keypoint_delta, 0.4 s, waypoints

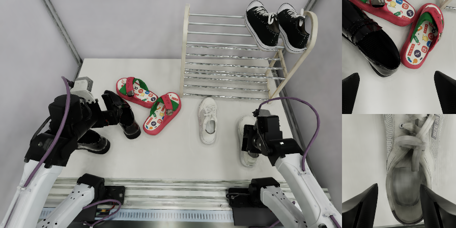R 323 768 306, 9 84 54, 99 -2 -13, 48. L -225 591 363, 20 48 86, 96 -26 -8, 87. Camera 861, 0 86 51, 100 1 0

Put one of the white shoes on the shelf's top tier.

R499536515496506489487509491 L499505498513496492513488510
